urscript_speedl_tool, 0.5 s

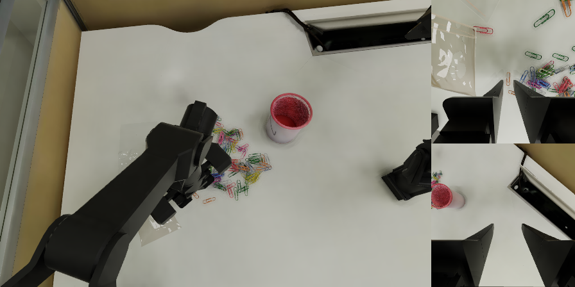R 403 384 416, -26 94 21, 67 2 74, 50. L -55 569 129, 0 100 -2, 74 1 67, 18. Camera 598, 0 92 39, 100 0 0

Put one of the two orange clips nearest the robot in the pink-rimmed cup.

speedl(in_tool([-0.001, 0.011, -0.003, 0.01, 0.00, 0.02]), a=5) # right
rq_move(108) # right
speedl(in_tool([-0.005, 0.000, 0.005, 0.00, 0.00, 0.00]), a=5) # left
rq_move(202) # left
